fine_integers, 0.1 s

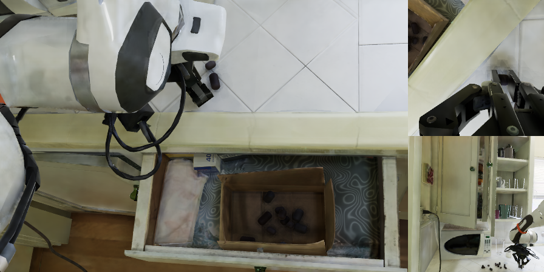R 535 -241 26, -1 1 -100, 97 23 -1, 16. Camera 174 -311 711, 38 11 -92, -35 -90 -26
53479,-24072,2563,-19458,-24531,16,1624

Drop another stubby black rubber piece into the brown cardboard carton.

51439,-24640,6296,-19151,-24789,114,8
